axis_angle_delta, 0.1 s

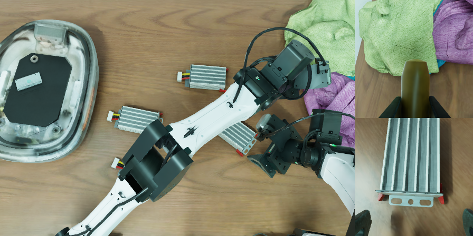R 262 -192 37, 35 53 -77, 81 -59 -4, 83. L 427 -269 125, 52 -57 -64, -83 -17 -52, 23. Camera 30 27 906, 33 -1 -94, 0 -100 1

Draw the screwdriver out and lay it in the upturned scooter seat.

right position: 0.0 0.0 0.0; gripper: 8.4
left position: 1.2 3.8 3.4; rotation: -0.05 -0.15 0.99 5.0; gripper: 1.7
